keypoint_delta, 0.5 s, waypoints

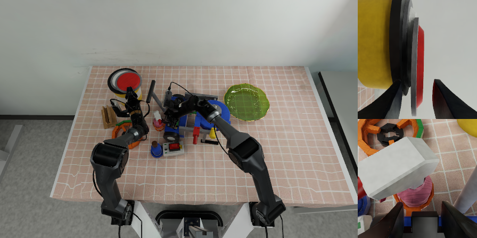R -80 823 444, -63 77 10, 15 0 99, 37. L -250 768 562, -28 4 96, -2 -100 3, 31. Camera 947, -2 88 47, 100 2 0

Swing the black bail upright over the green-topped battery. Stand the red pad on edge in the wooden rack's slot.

R503495501502500516498499485 L500499501501528498499467501
